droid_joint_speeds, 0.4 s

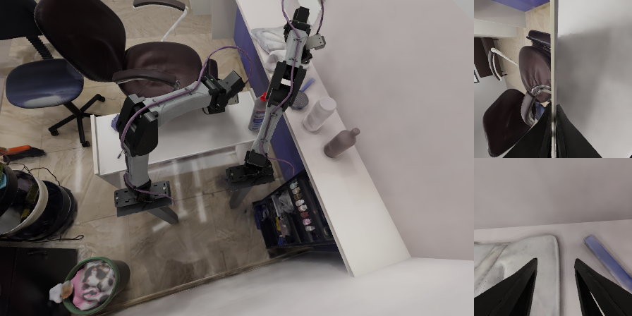R joints -30 123 122 -55 32 53, 416 -572 241, 15 -69 -70, -98 -2 -19, 48. L joints -62 110 95 -55 -35 33, 290 -111 192, 64 0 -77, -77 -3 -64, 3. Camera -255 7 888, 35 -20 -91, -25 -96 12

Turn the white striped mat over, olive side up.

[0.00, 0.00, 0.00, 0.00, 0.00, 0.00, 0.45, -0.31, -0.08, -0.63, 0.56, -0.48, -0.20, 1.00]
